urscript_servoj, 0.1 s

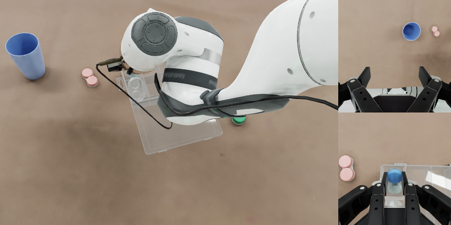R joints 27 27 14 -108 -54 160 64, 563 81 58, 53 20 -83, 37 -93 0, 27. L joints 1 -4 -3 -93 0 87 2, 522 417 356, -4 0 -100, -2 -100 0, 87. Camera 6 -5 711, 54 -2 -84, 4 -100 5
servoj([0.4680, 0.4725, 0.2447, -1.8785, -0.9425, 2.7860, 1.1225]) # right
rq_move(177) # right
servoj([0.0090, -0.0776, -0.0580, -1.6231, 0.0010, 1.5198, 0.0288]) # left
rq_move(2) # left

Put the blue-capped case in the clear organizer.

servoj([0.4837, 0.4691, 0.2354, -1.8776, -0.9424, 2.7754, 1.1533]) # right
rq_move(255) # right
rq_move(0) # left
